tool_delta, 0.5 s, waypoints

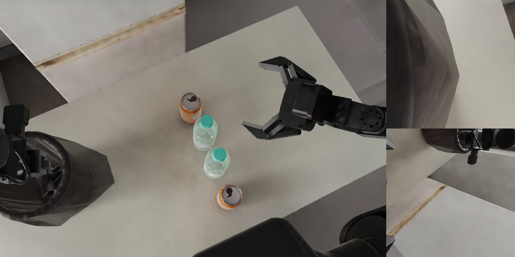R 102 599 234, -79 47 39, 26 -33 91, 100. L -385 906 141, 1 100 0, 99 -1 12, 11. Camera 1050, 0 96 27, 100 0 0

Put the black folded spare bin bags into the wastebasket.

R500500500500500500499 L501499506500500500489
